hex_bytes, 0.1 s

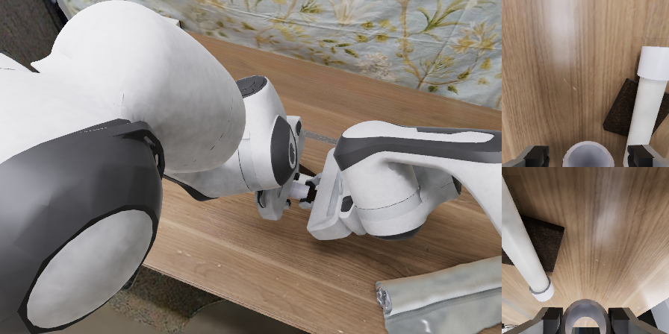R 116 677 365, -69 68 24, -33 0 -94, 33. L 80 678 377, 32 94 -12, 33 1 95, 59. Camera 773, 0 84 54, 100 0 0

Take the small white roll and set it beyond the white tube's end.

83B7DF7BE800800800A868677FA7608008008003ED
